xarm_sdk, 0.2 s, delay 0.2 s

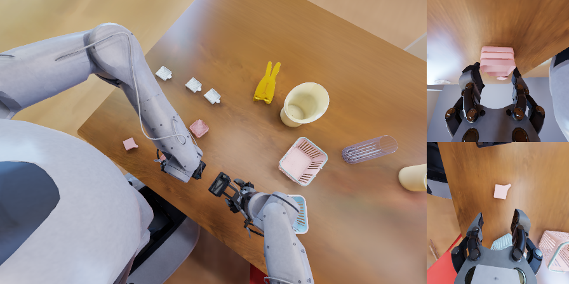R 289 -185 101, -8 41 -91, 98 20 0, 65. L 197 77 41, -14 40 -91, -95 -32 0, 62. Camera 223 -144 847, 18 18 -97, 73 -68 1
right.set_servo_cartesian([288.7, -185.5, 101.3, 179.9, -25.0, 101.4])
right.set_gripper_position(456)
left.set_servo_cartesian([196.9, 76.9, 41.3, 179.8, 25.0, -71.3])
left.set_gripper_position(435)

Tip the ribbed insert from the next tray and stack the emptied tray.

right.set_servo_cartesian([288.6, -185.6, 101.2, 179.9, -24.9, 101.4])
right.set_gripper_position(463)
left.set_servo_cartesian([196.8, 77.0, 40.4, 179.8, 25.0, -71.8])
left.set_gripper_position(552)
